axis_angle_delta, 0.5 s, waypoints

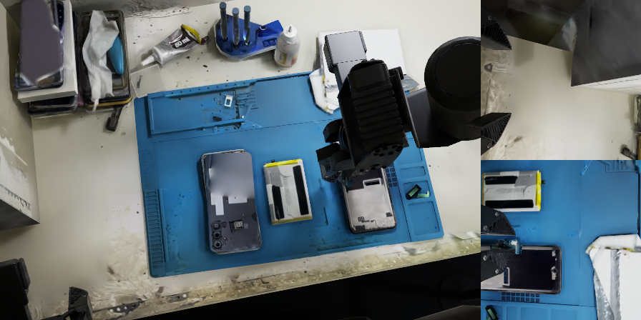R 347 -164 45, 0 0 -100, -3 -100 0, 19. L 237 285 56, 48 17 -86, 12 -98 -13, 80. Camera 151 29 852, 28 -5 -96, -19 -98 0

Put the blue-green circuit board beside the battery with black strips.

right position: -0.7 2.2 -1.5; rotation: 0.95 -0.27 0.13 0.4; gripper: 1.3
left position: 0.0 0.0 0.0; rotation: 0.73 0.43 0.53 0.1; gripper: 7.9
